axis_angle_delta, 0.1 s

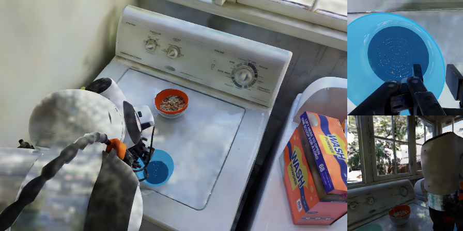R 493 152 45, 7 -22 -97, 2 98 -22, 28. Camera 112 -155 908, 54 28 -79, 46 -89 0

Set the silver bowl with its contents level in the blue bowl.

position: 0.1 0.0 0.3; rotation: -0.97 -0.17 0.19 0.4; gripper: 2.8
